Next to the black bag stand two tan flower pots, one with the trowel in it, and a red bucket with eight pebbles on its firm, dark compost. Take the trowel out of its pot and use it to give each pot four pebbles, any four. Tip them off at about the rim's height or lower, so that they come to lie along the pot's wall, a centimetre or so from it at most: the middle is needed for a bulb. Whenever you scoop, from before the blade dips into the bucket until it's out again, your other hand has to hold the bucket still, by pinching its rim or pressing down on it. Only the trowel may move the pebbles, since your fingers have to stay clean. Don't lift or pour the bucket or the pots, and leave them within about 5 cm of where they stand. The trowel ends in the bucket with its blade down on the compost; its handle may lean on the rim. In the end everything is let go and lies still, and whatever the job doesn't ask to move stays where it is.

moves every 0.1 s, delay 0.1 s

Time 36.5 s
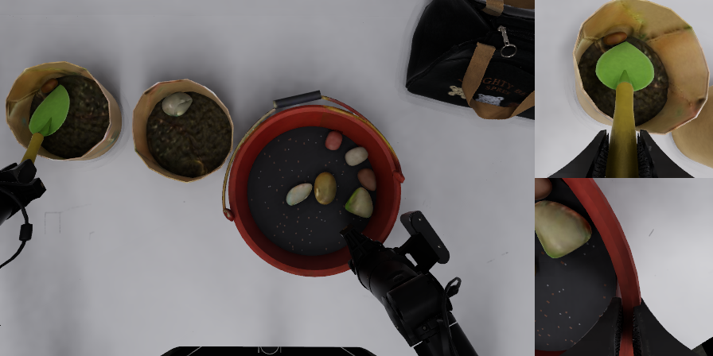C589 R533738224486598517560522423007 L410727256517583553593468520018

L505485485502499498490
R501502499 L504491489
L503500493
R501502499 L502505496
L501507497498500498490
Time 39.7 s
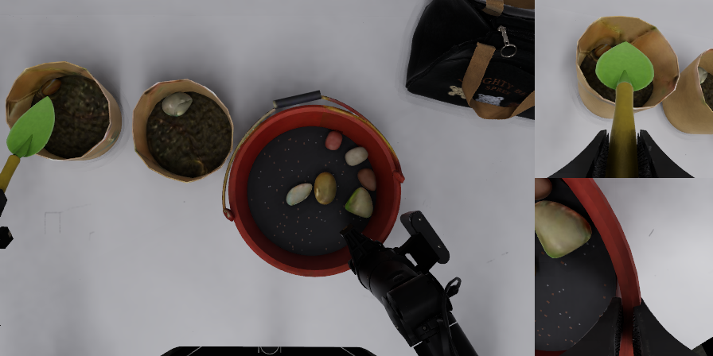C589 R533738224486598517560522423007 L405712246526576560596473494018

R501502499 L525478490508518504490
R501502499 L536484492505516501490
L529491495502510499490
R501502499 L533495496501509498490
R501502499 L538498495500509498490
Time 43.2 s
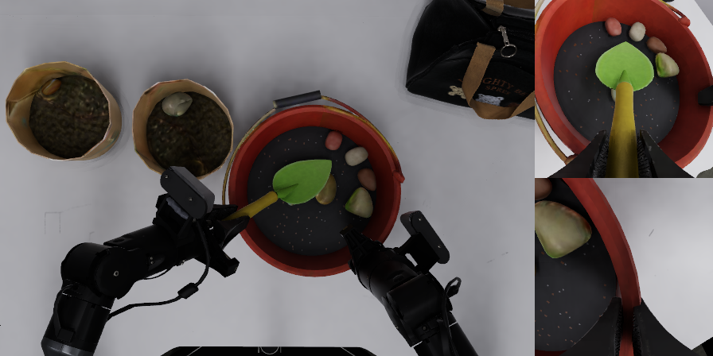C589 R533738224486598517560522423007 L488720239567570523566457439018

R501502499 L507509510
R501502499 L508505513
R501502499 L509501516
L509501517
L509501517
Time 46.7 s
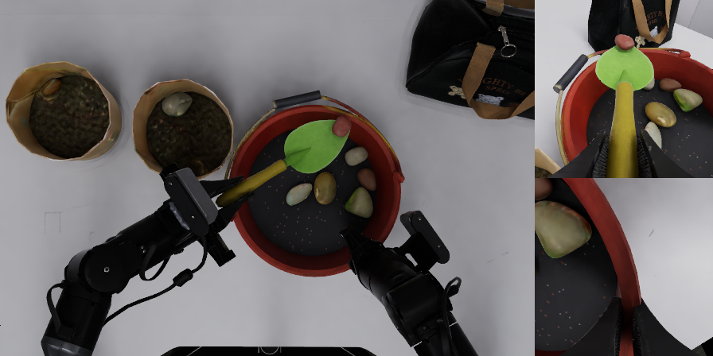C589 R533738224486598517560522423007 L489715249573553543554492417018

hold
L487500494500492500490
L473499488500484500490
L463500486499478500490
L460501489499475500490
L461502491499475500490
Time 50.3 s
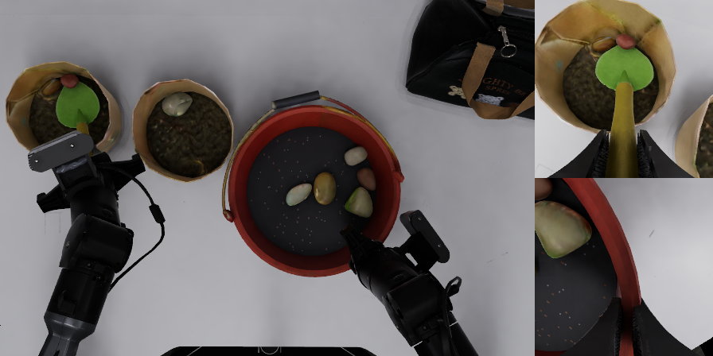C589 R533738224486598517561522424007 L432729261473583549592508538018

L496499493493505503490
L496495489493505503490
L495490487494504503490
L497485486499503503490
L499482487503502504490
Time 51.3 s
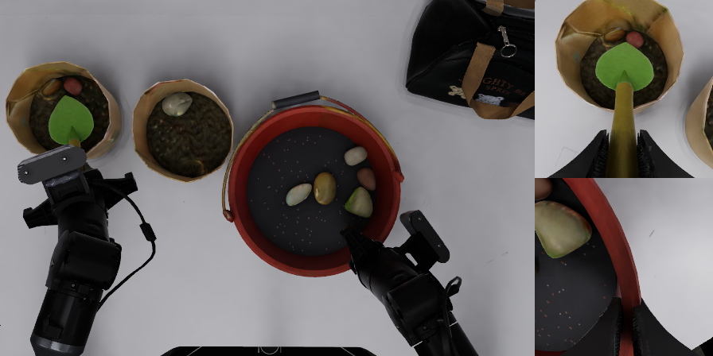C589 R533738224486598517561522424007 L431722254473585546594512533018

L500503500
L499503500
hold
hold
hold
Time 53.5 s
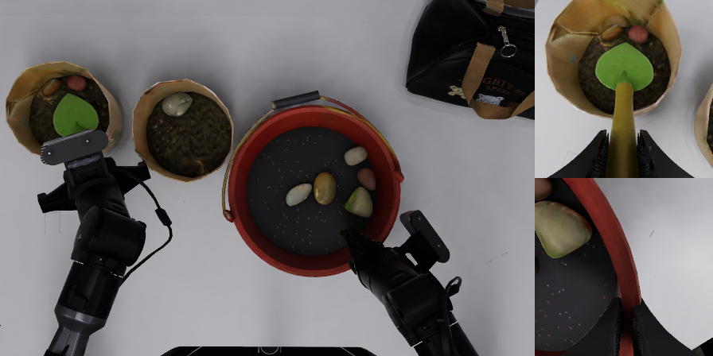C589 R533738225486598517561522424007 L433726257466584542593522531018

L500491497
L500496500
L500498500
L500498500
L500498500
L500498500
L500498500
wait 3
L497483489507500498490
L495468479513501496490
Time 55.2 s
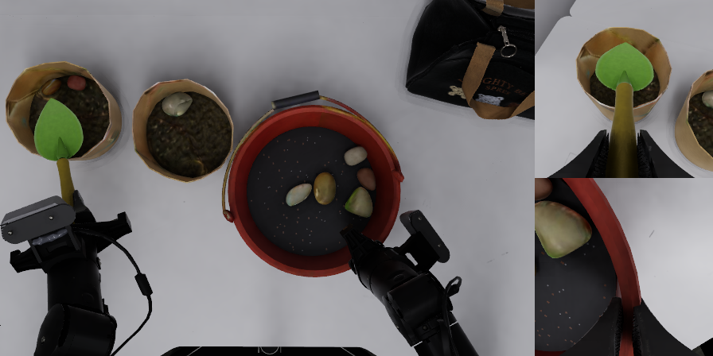C589 R533738225486598517561522424007 L433707244475574563595504532018

L528496482504502492490
L533500482503502492490
L530502484501502493490
L530503483500501492490
L532503481500501492490
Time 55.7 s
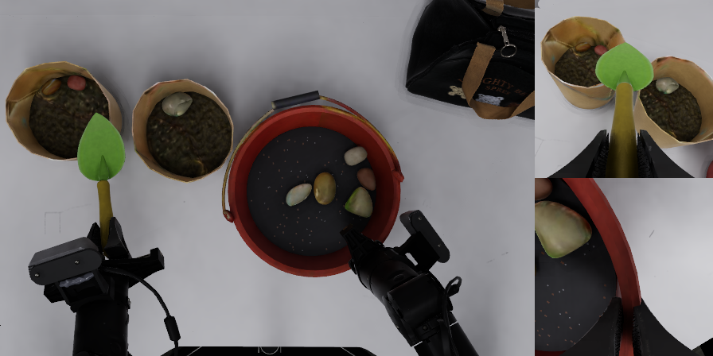C589 R533738225486598517561522424007 L446704236487572569595490528018

L528503483500500493490
L529503482500500493490
L531502481499500493490
L528502483499500494490
L529502483499500493490
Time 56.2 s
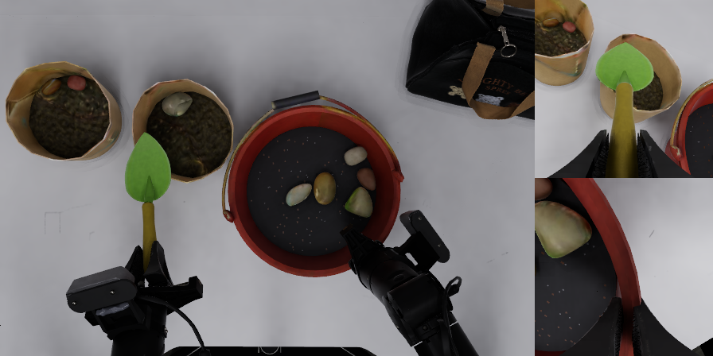C589 R533738225486598517561522424007 L460704228497572570594479526018

L532502483500501493490
L529502486500501494490
L531502486499501493490
L534503485499500493490
L530503487499500494490
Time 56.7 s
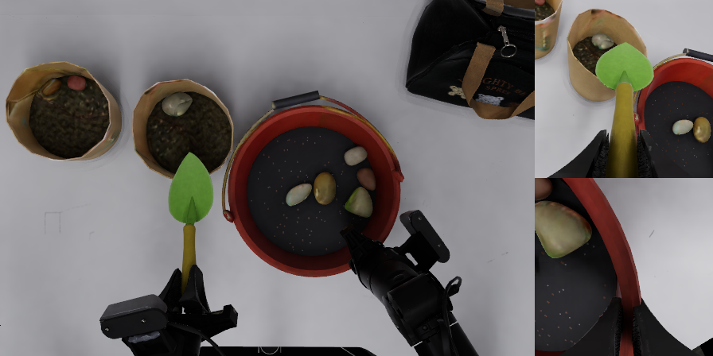C589 R533738225486598517561522424007 L473703221507571570592467524018

L532503486499500494490
L534503485498500494490
L531503487498501495490
L532503487498501494490
L535503486499501494490
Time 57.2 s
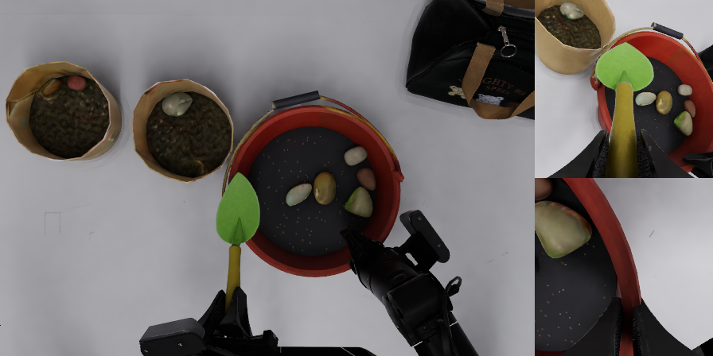C589 R533738225486598517561522424007 L487703214516570569588457523018

L531503487499501495490
L533503487498500494490
L536503486498501493490
L532503488498501495490
L531509492495501496490
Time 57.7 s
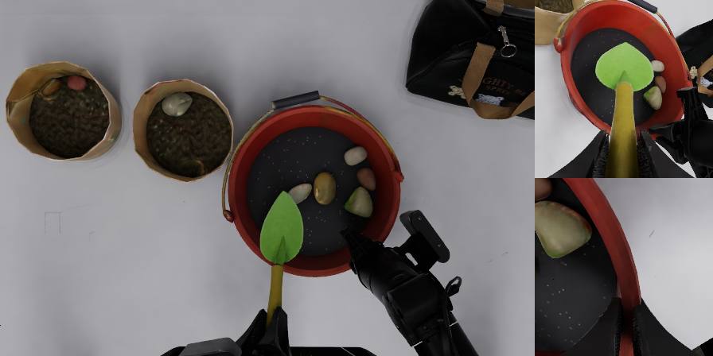C589 R533738225486598517561522424007 L500703208525570567583449523018

L532513495493501496490
L525521501489501498490
L516528505487501500490
L508533507490501501490
L504535507494501502490
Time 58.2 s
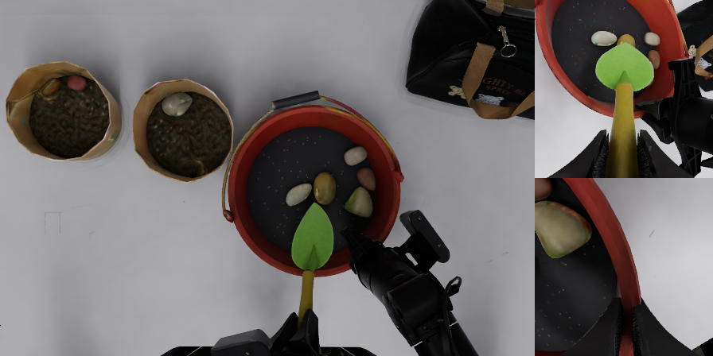C589 R533738225486598517561522424007 L509708207528575560580447529018

L502530505497501502490
L501526504
L497522504502503504490
L494521504507506507490
L491521504511507510490
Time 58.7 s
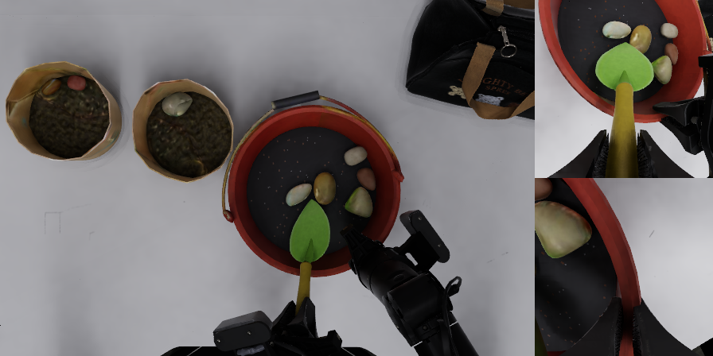C589 R533738225486598517561522424007 L508717209527577558582450528018

L491518504513508511490
L489517507512507511490
L487515510511507510490
L485513514509506509490
L484511517507504508490
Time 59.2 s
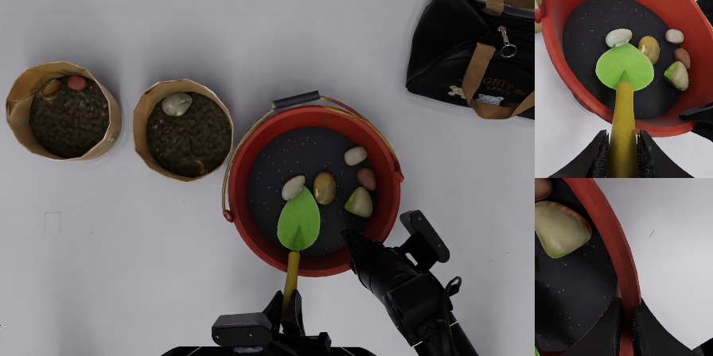C589 R533738225486598517561522424007 L504724211524570567591459510018

L483508520506503507490
L482507521505502506490
L483503521502501503490
L484500521499500500490
L487495520495498496490
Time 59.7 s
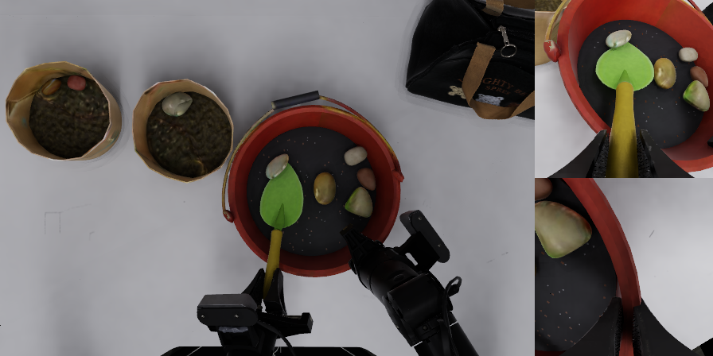C589 R533738225486598517561522424007 L498726219522567571593463505018

L489493518492496493490
L492491518491495491490
L492490517490494490490
L493490518490494490490
L492490518490493490490
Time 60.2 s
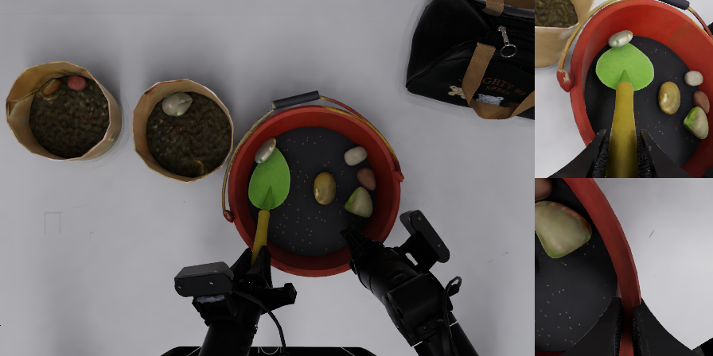C589 R533738225486598517561522424007 L494722227525572565588455516018

L494494513493496493490
L496498508496498497490
L498502504500502503490
L498503502503505507490
L498503501504506510490
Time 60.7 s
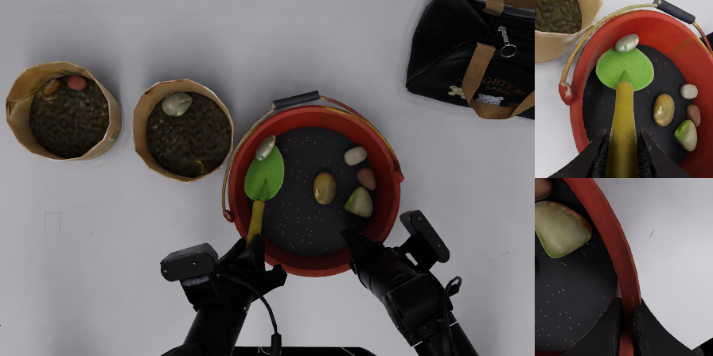C589 R533738225486598517561522424007 L492720230527574562584450522018

L498504500504507512490
L498505498505508515490
L499505497506509516490
L499506497506510517490
L499507497506510518490
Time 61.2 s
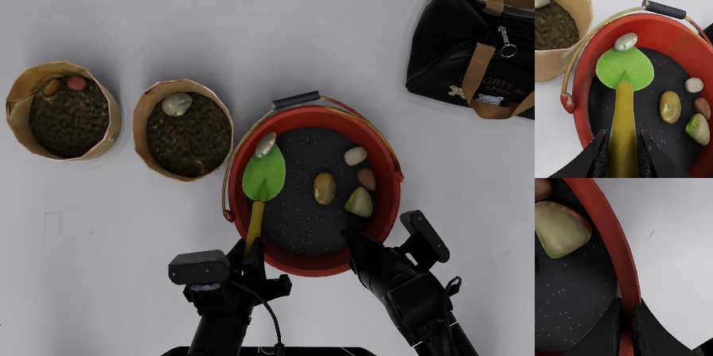C589 R533738225486598517561522424007 L492719230523572565592462510018

L497509495509509518490
L496511493512508516490
L495512493515506515490
L495508493516505513490
L496501495516504511490
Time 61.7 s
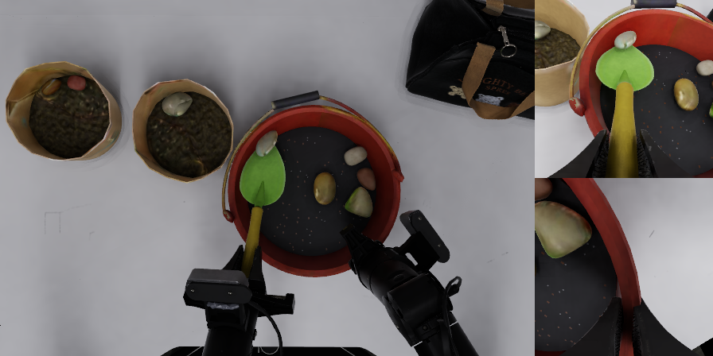C589 R533738225486598517561522424007 L491722227517566573598482493018

L496496495516503511490
L496484496513501507490
L497474497510500504490
L496479499505499502490
L496487501503499502490
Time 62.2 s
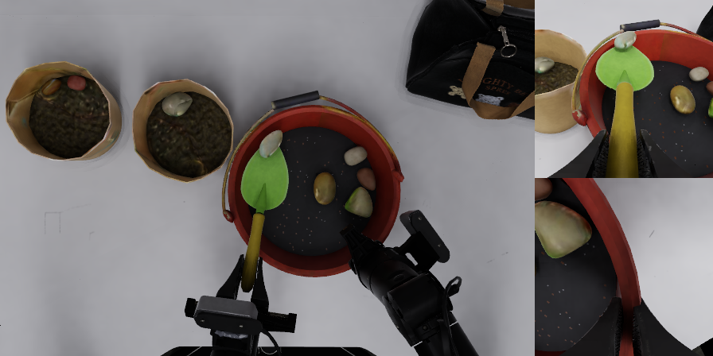C589 R533738225486598517561522424007 L491718224516554583599493486018

L497494501
L497498501
L498498501
L497498501
L498498501
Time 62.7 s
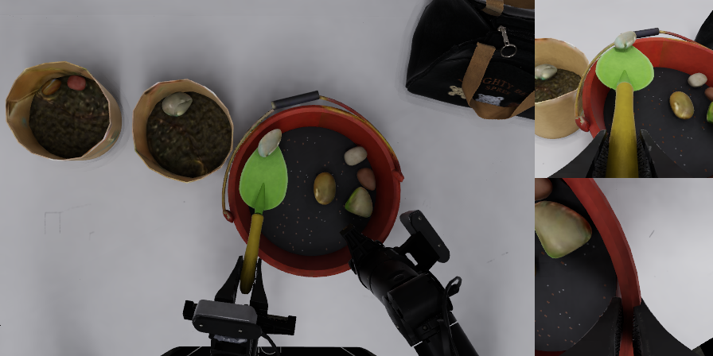C589 R533738225486598517561522424007 L491716224515553584599494486018

L499498501
hold
hold
hold
hold
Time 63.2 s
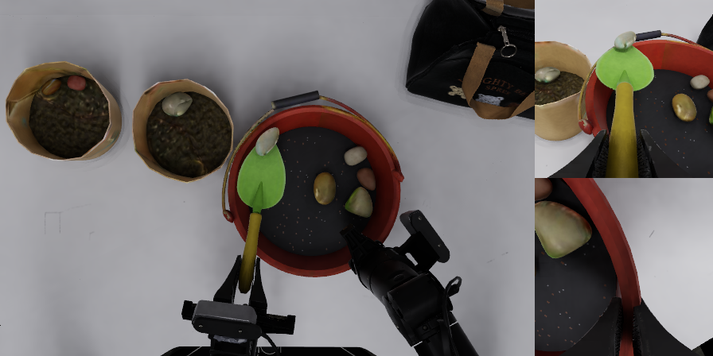C589 R533738225486598517561522424007 L490715224514552584599495486018

L487499507
L474498514499501500490
L464498519
L472501514
L474504513499503501490
L471505514499504501490
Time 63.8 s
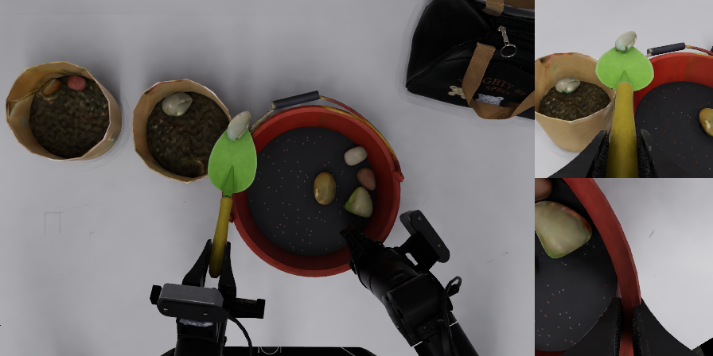C589 R533738225486598517561522424007 L480713230514552584599496487018

L466505518498504500490
L476505512498503500490
L480514511498503500490
L480524512498503500490
L483525511498503499490
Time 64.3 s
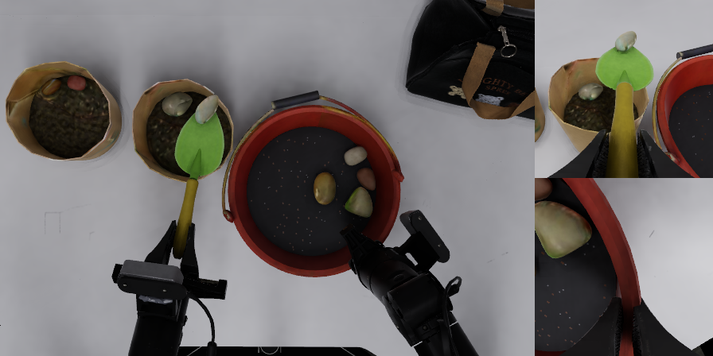C589 R533738225486598517561522424007 L468715237515553583599497484018

L492527510495503501490
L502531509492503503490
L508528512486503508490
L509520515483504510490
L508513515481505512490
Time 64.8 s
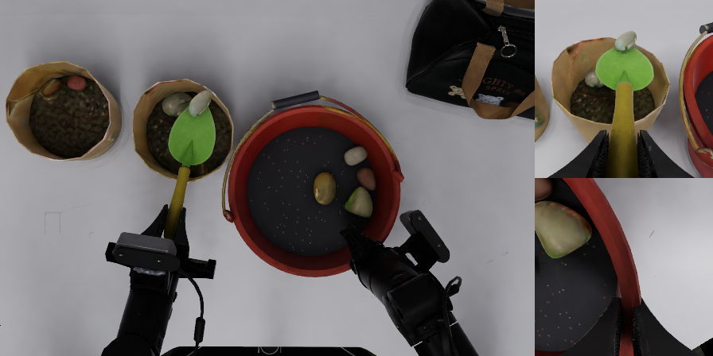C589 R533738225486598517561522424007 L465724242514561578598502481018

L505514514481505514490
L504516514481506515490
L504517515481507514490
L503514510487505509490
L502510504493503504490
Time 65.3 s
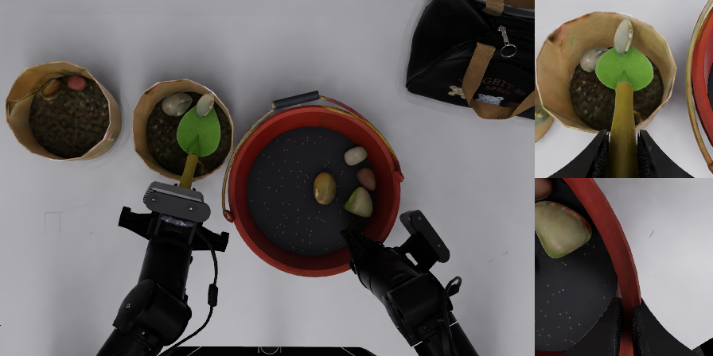C589 R533738225486598517561522424007 L467728248504580559595516472018

L496503499495501501490
L492497496493501502490
L489493495492502503490
L487491493491502503490
L486490492492502502490
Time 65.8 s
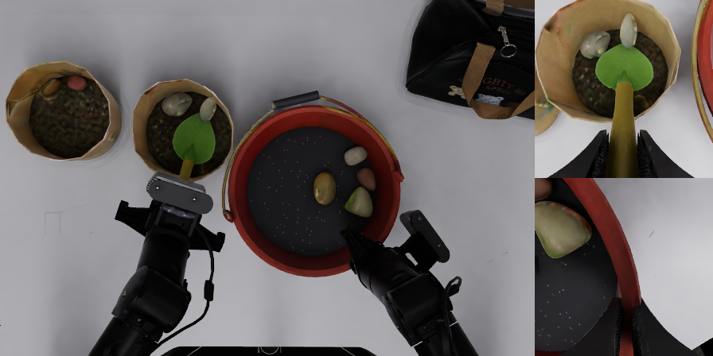C589 R533738225486598517561522424007 L465727247501586551592519466018

L486488492493501502490
L489483490498501500490
L491480487503500498490
L496486491503500497490
L499495495
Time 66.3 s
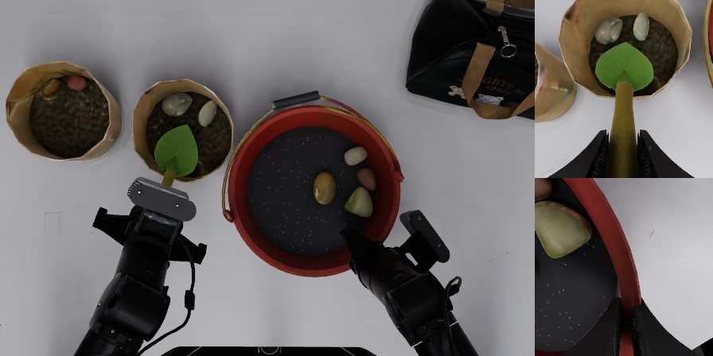C589 R533738225486598517561522424007 L459720243499588547591520464018

L501503499
L501505499
L501504499
L501504499
L501503500
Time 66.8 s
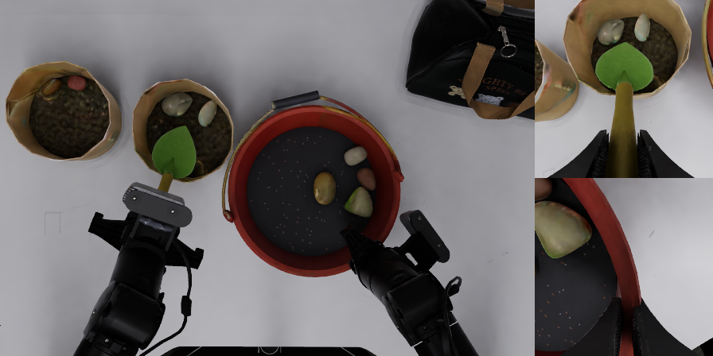C589 R533738225486598517561522424007 L459719242500588548591520464018

hold
hold
hold
hold
hold
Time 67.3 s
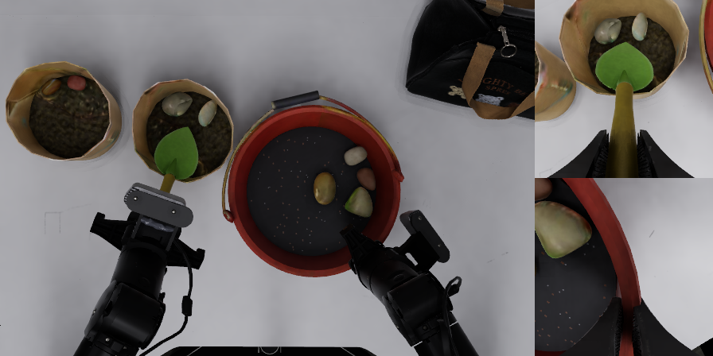C589 R533738225486598517561522424007 L459719242501588548591519463018

hold
L494487493506500495490
L488475486511500489490
L485466483514500485490
L486464483514501483490
L498470481510503482490
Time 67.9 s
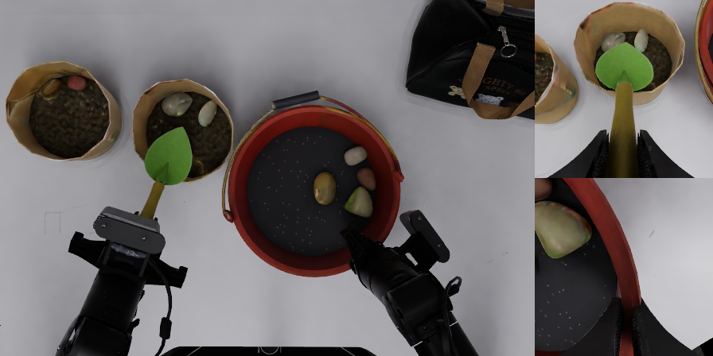C589 R533738225486598517561522424007 L455712237511581557593512466018

L509476478506505481490
L524485477500506483490
L534491477496507485490
L540495478494506487490
L542498476492506488490
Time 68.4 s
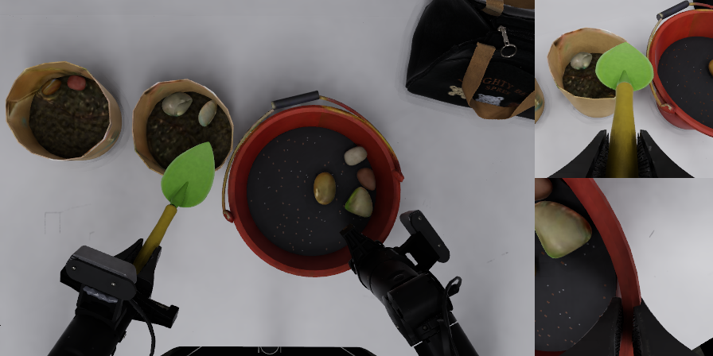C589 R533738225486598517561522424007 L461703229533573560592491461018

L528499483494504492490
L528499484493504493490
L533498482492504492490
L527498486493503494490
L530499486492503493490
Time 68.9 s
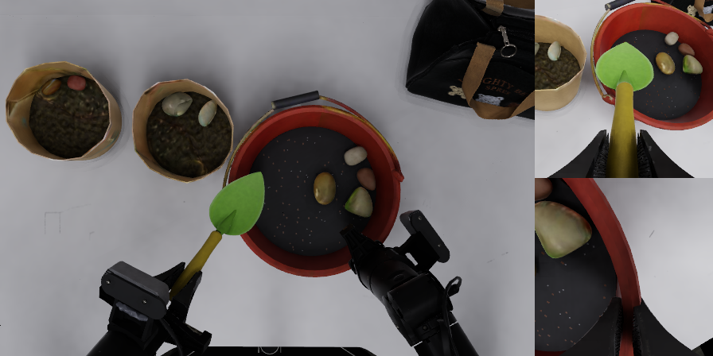C589 R533738225486598517561522424007 L474702221545573552587477456018

L535500485491504493490
L529501488493504495490
L531501487492504495490
L535501485490504494490
L528501488492503495490
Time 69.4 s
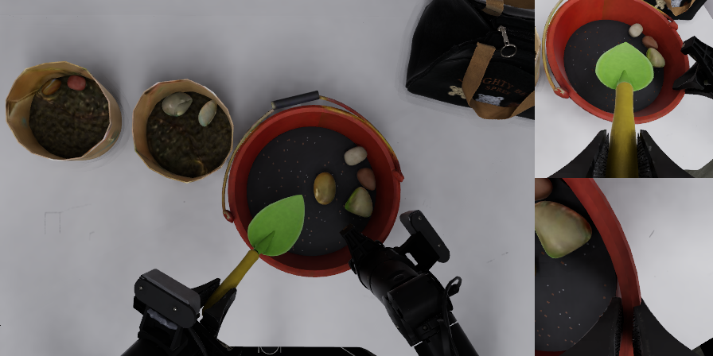C589 R533738225486598517561522424007 L485702216554573543582466455018

L527507492490503498490
L528513495489503501490
L525520499488502505490
L519526502488501508490
L511530504492501507490
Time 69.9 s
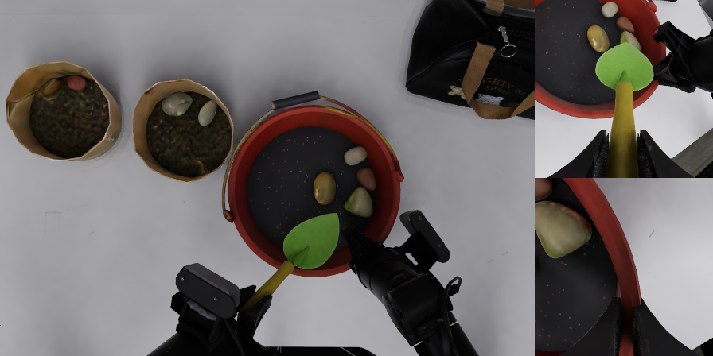C589 R533738225486598517561522424007 L496706214555577532581459457018

L506532505495501505490
L503527505498501503490
L503521506
L498520508504500496490
L494522511507500492490
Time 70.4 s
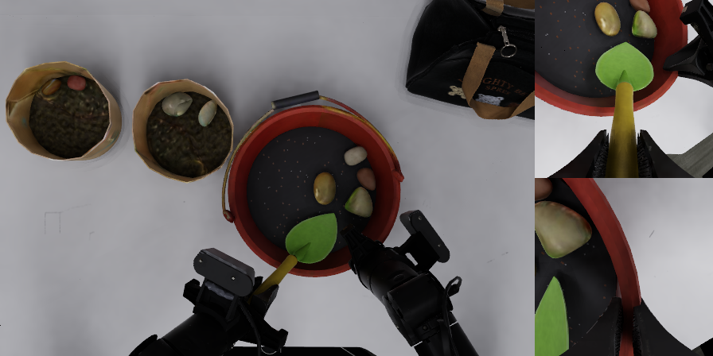C589 R533738225486598517561522424007 L497715216552581528582461459018

L493520514509501491490
L493516518510501491490
L495511520508502495490
L496507521506502498490
L499503523504501499490
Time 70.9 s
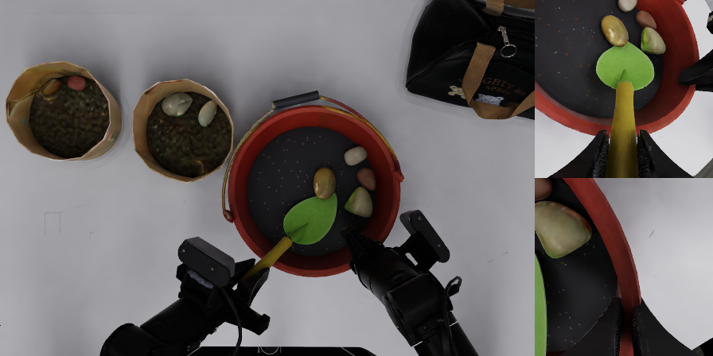C589 R533738225486598517561522424007 L494722222561571535578457454018

L500503525
L501501526502501500490
L501501526
L500503524503503501490
L500506522505504501490
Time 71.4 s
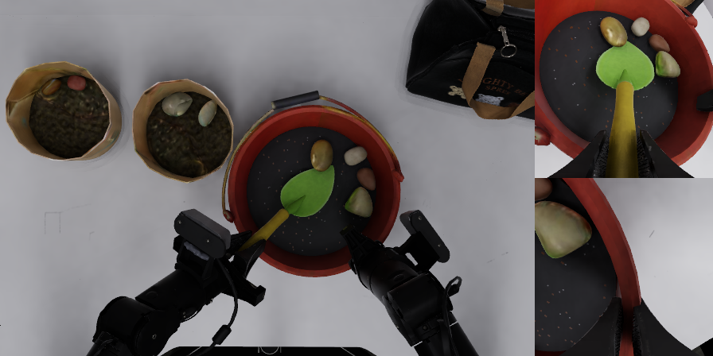C589 R533738225486598517561522424007 L493723231561570538577459451018

L500507521506504501490
L500506521506503500490
L500504522504502500490
L501502522
L500501524
